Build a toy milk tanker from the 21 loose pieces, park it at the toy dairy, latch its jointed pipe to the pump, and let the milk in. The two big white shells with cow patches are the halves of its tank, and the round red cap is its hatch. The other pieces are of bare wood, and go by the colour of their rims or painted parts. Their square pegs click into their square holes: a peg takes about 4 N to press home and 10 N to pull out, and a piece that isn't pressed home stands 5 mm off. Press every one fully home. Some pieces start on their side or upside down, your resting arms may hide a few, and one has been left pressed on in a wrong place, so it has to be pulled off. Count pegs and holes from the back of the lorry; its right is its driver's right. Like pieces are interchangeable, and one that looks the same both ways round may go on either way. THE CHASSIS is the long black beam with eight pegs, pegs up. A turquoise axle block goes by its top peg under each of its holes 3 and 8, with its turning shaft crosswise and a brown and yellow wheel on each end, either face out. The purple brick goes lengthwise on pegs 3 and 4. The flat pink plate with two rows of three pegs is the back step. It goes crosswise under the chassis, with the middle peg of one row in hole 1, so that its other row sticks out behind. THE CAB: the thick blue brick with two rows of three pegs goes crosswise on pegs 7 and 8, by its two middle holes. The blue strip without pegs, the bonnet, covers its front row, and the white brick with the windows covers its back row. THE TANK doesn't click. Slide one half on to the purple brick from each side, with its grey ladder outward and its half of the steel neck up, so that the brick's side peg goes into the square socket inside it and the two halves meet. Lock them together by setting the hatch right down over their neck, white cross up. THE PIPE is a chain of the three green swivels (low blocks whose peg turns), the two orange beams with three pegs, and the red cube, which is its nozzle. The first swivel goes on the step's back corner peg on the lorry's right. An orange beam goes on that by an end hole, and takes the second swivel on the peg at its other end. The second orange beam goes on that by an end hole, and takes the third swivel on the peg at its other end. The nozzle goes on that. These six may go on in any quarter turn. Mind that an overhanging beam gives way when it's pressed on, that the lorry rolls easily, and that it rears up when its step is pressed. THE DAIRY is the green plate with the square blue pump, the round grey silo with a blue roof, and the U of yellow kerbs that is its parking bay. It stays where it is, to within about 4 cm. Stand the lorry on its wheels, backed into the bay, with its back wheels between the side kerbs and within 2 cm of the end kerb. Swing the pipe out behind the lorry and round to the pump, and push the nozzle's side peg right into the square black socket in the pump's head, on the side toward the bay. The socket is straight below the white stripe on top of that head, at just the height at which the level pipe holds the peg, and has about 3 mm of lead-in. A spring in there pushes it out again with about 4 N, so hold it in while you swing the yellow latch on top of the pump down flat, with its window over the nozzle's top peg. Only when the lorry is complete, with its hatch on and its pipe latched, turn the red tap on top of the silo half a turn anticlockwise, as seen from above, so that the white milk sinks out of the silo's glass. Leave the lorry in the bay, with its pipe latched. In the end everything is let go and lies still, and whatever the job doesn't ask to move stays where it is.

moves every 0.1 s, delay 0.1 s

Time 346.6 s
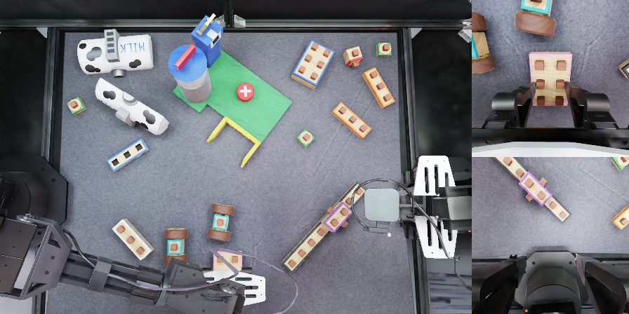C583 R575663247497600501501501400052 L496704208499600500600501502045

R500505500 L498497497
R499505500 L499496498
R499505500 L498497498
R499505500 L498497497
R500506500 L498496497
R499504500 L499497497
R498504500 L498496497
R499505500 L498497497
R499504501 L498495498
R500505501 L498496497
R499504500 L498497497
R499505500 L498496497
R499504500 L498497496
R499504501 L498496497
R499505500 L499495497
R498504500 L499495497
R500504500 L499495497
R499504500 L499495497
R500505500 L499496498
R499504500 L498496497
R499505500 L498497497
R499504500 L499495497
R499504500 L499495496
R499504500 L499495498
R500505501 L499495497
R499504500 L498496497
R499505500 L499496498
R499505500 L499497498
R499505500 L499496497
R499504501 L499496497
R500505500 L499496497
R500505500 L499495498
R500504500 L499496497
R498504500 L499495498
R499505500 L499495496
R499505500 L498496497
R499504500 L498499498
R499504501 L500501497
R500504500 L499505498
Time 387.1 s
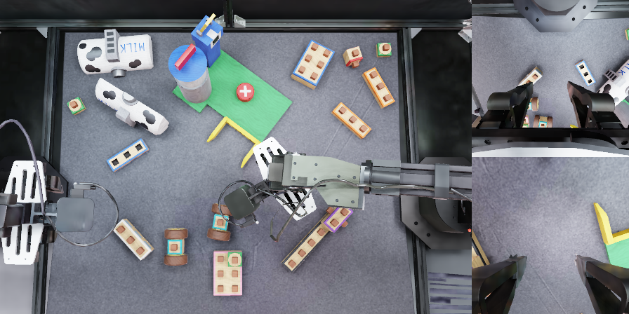C583 R528688264501600500539500408053 L423664245503600499500501600053

R551499557501547500500 L500506502501500503500
R552500556500548501500 L500505502501500503500
R554501554500549501500 L501505502501499503500
R555502553501550501500 L500505502501500503500
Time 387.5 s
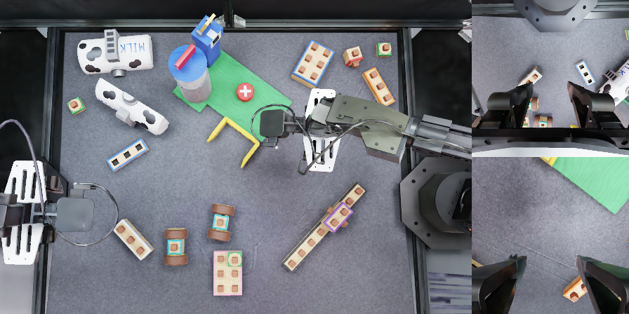C583 R545688285500600501480501402053 L423664245503600499500501600053

R551503547501546500500 L500505502501500503500
R547503541501542500500 L499505502501500503500
R530515524500525500500 L500505502501500503500
R514528510500511501500 L500505502501499503500
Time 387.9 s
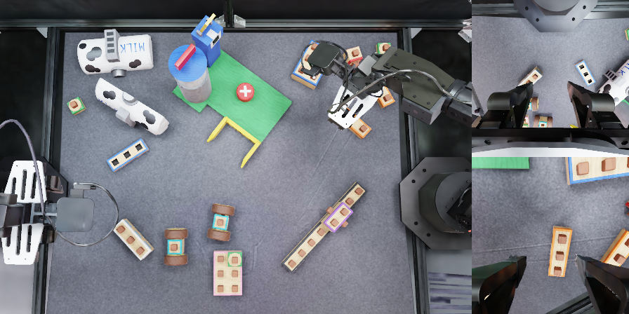C583 R561689301501600502434502425053 L423664245503600499500501600053

R504533500 L500506502501499503500
R501532499 L500505502501500503500
R502521498 L500505502501500503500
R501511498 L500505502501499503500
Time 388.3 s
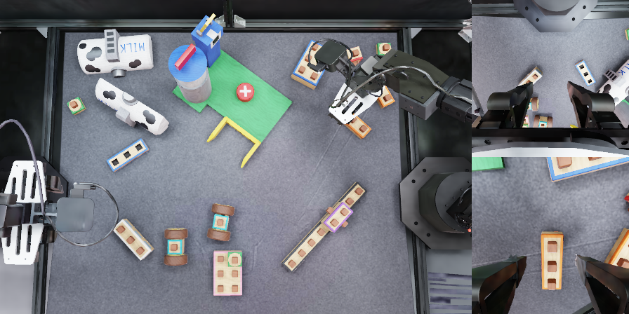C583 R561698302500600502433501426053 L423664245503600499500501600053

R502506498 L500506502501499503500
R502505497 L500506502501500503500
R502505498 L500505502501500503500
R502505497 L500505502501500503500
R501504498 L500505502501499503500
R502504499 L500506502501499504500
R502504498 L500505502501500503500
R501504498 L500505503
R502504498 L501504502
R502504498 L500505502501500503500
R502504498 L500505503501499503500
R501504497 L500505503501499503500
R502504498 L500506502501500503500
R502504498 L501505502501499503500
R502504498 L500505502501499503500
R502504498 L501505502501500503500
R502504498 L500506502501500503500
R503505498 L500505502501499503500
R502504497 L500505502501500503500
R503512495499501499500 L500505502501500503500
R503518494500502499500 L500506502501500503500
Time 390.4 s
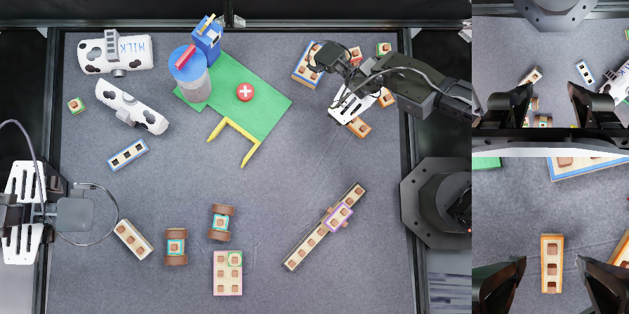C583 R561699302500600502433501426053 L423664245503600499500501600053

R503516494 L501505502501500503500
R502516495 L500506502501499503500
R501516496 L500505502501500503500
R501516496 L500506502501500503500
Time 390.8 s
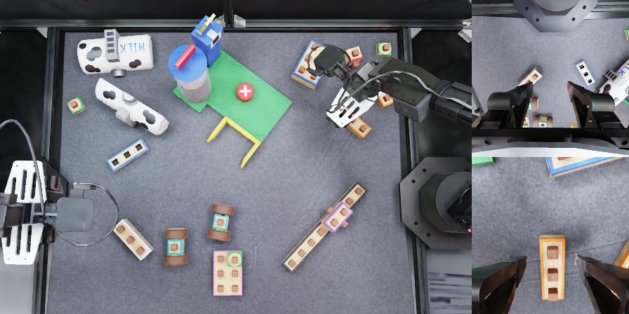C583 R562703301500600502432501427053 L423664245503600499500501600053

R502513497 L500505502501499503500
R502512496 L500505502501499503500
R503513496 L500506502501499503500
R502512496 L500506503501500503500
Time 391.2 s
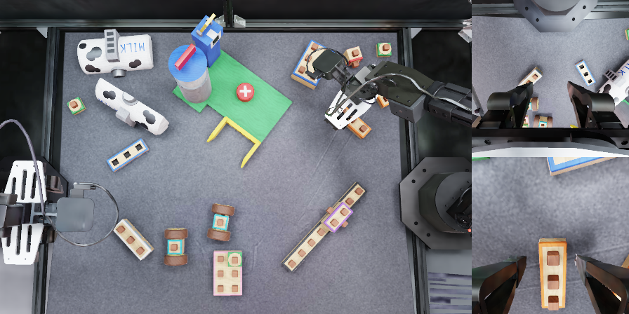C583 R562707301500600502432501427053 L423664245503600499500501600053

R502513496 L500505502501499503500
R502512496 L500506502501499503500
R502509496 L500505502501500503500
R502506496 L500505503501499503500
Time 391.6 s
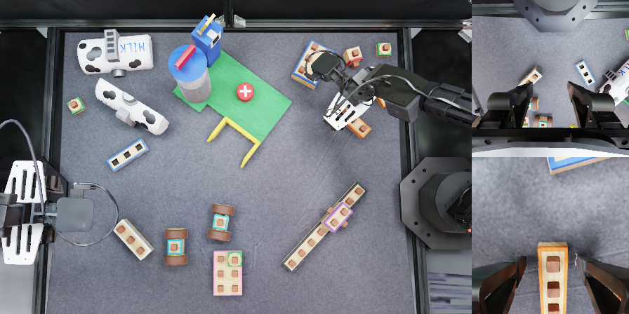C583 R562709301500600502432501427053 L423664245503600499500501600053

R501504496 L500505502501500503500
R501504496 L500506502501499504500
R502504496 L500506502501499503500
R502504496 L500505502501500503500
R502504496 L501505502501500503500
R502504496 L500505502501499503500
R502505496 L500505502501500503500
R501504496 L500506502501500503500
R501504497 L500505502501500503500
R502504496 L501505502501499503500
R501504497 L500505502501500503500
R502504497 L500505502501500503500
R502504496 L500505502501499503500
R502503497 L500506502501500503500
R503504496 L500505502501500503500
R501504497 L500505502501500503500
R502504497 L500505502501500503500
R502503497499500499460 L500506502501500503500
R502503497499500499460 L500505502501499503500
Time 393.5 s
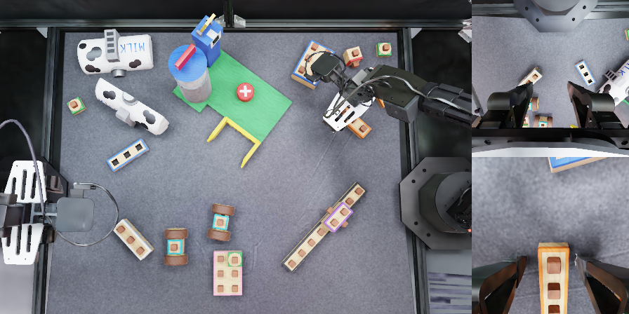C583 R562710301500600502432501427039 L423664245503600499500501600053

R502503497499500499460 L500506502501499503500
R501502498499500499469 L500506502501499503500
R501502498499500500469 L500506502501500503500
R501502498499500500469 L500505503501499503500
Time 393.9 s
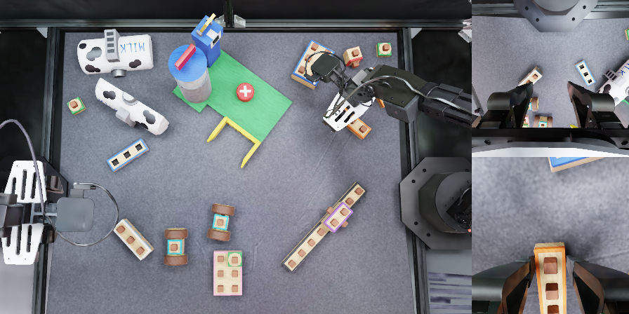C583 R562710301500600502432501427031 L423664245503600499500501600053

R500502498 L499506503501499504500
R500502498 L500505502501500503500
R500502497 L500505502501500503500
R500502498 L500506502501500503500
R501502498 L500506502501499503500
R501502498 L500506502501499503500
R501503498 L501505503501499503500
R501502497 L500505502501500503500
R501502498 L500504502
R501503498 L500505502501499503500
R501503497 L500505502501499503500
R501502498 L501505502501500503500
R500502498 L500505502501500503500
R500502498 L500506502501499503500
R501502498 L500506502501499503500
R502503497 L500506502501500503500
R501502497 L500505502501500503500
R501489498 L500505502501499503500
R500476499 L500505502501499503500
R497458499501501500490 L500505502501500503500
R493446500 L500505502501500503500
R477452485502507501490 L500505502501500503500
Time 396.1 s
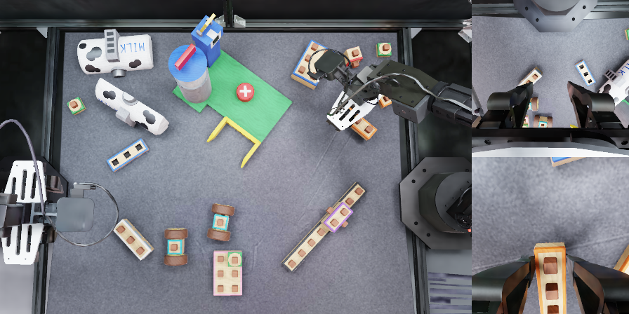C583 R563699299502600500431501428031 L423664245503600499500501600053

R462462470502513500490 L500505502501499503500
R449476456502516501490 L501505502501499503500
R445486450502517500490 L500506502501500503500
R444490447502518501490 L500505502501500503500
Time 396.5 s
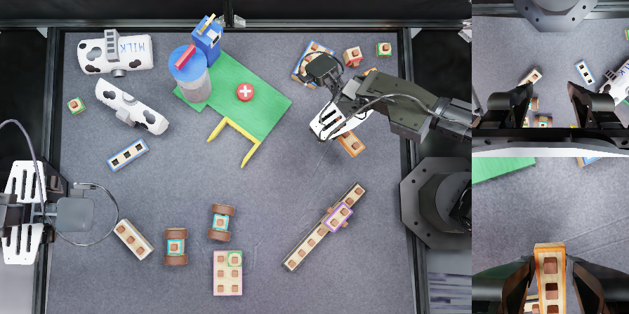C583 R548689285502600500416502445031 L423664245503600499500501600053

R444494445502518501490 L500505501501500503500
R446495443502518501490 L500506502501500504500
R448495441502518501490 L500505503501499503500
R451496439501517501490 L500505502501499503500
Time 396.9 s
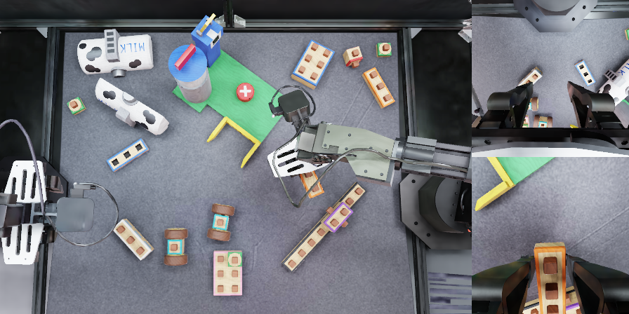C583 R530688264502600501405502469031 L423664245503600499500501600053

R452495438501518501490 L500505502501500503500
R454496436501518501490 L500505502501499503500
R456495434502518502490 L500505502501499503500
R458495432502517502490 L500506502501500503500
